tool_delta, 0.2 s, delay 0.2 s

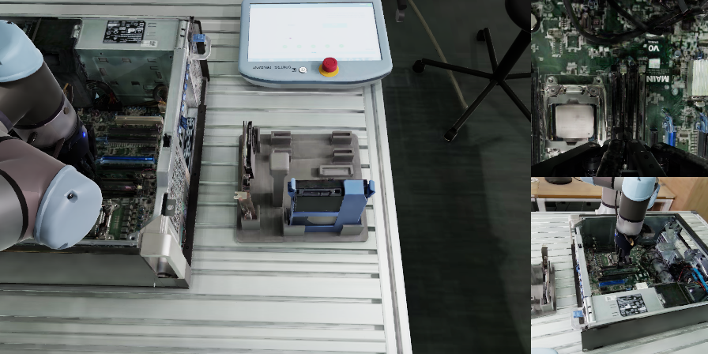R -290 678 340, 0 100 0, 2 0 100, 1. Camera 734, -1 89 46, 100 1 0

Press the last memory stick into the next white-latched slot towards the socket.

R500500501500500501515
